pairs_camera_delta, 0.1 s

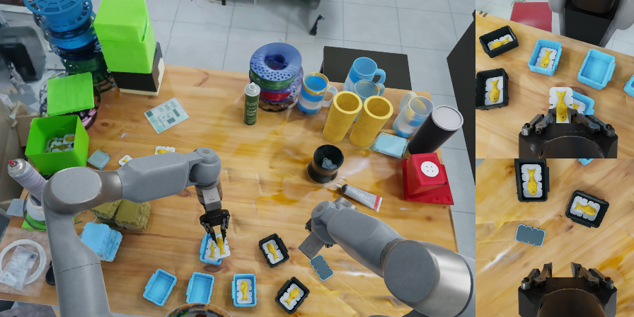R 240 237 1123, 8 30 95, -72 -64 26, 34. L -58 265 1177, 12 82 55, -97 23 -13, 21. Camera 1233, 2 -48 -88

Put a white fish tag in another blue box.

R: position x=+0 y=+0 z=+0 rotation rx=-0.1 ry=+0.0 rz=+0.1 grip=+1 | L: position x=-26 y=+53 z=-39 rotation rx=-1.3 ry=+6.6 rz=+13.3 grip=-21
